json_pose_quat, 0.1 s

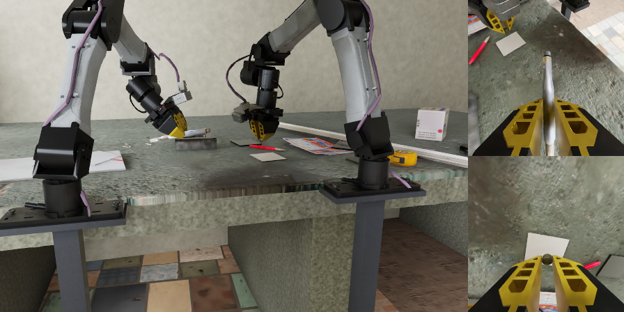R 332 -163 69, 5 10 -99, 92 38 8, 14. L 322 69 91, -30 -64 -71, -89 46 -3, 15. Camera -671 154 265, 95 -22 -24, -23 -97 0
{"right": {"position": [0.332, -0.163, 0.069], "rotation": [0.007, -0.554, -0.831, -0.054], "gripper": 0.014}, "left": {"position": [0.322, 0.069, 0.091], "rotation": [0.319, 0.475, -0.792, 0.212], "gripper": 0.015}}

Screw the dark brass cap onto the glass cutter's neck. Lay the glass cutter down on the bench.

{"right": {"position": [0.317, -0.154, 0.118], "rotation": [0.027, -0.494, -0.845, -0.202], "gripper": 0.000}, "left": {"position": [0.326, 0.052, 0.121], "rotation": [0.352, 0.483, -0.764, 0.243], "gripper": 0.000}}
